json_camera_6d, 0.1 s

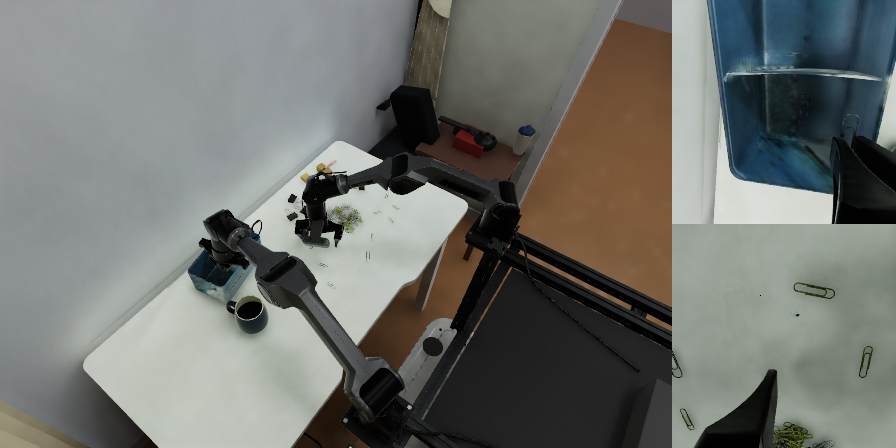R -50 55 1360, 4 65 76, -98 -12 15, 97. L -311 116 1205, -14 53 83, 89 43 -12, 8. Camera 1120, 0 -64 -77
{"right": {"position": [-0.050, 0.055, 1.360], "rotation": [-0.191, 0.749, -0.634, -0.981, -0.122, 0.152], "gripper": 0.097}, "left": {"position": [-0.311, 0.116, 1.205], "rotation": [0.423, -0.729, 0.538, 0.894, 0.431, -0.120], "gripper": 0.008}}

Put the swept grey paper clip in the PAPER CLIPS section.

{"right": {"position": [-0.050, 0.058, 1.363], "rotation": [-0.185, 0.751, -0.633, -0.982, -0.115, 0.151], "gripper": 0.098}, "left": {"position": [-0.338, 0.109, 1.204], "rotation": [0.435, -0.745, 0.505, 0.878, 0.476, -0.053], "gripper": 0.000}}
